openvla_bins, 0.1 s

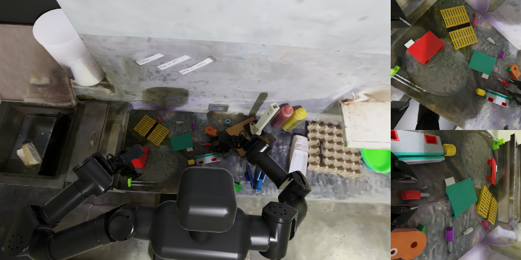R 85 85 1310, -78 12 61, 12 -93 34, 38. L -281 158 1072, 24 8 97, 55 81 -21, 107. Camera 1284, 1 -34 -94

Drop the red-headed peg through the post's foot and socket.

127 128 129 128 130 129 0 128 128 128 128 128 128 255
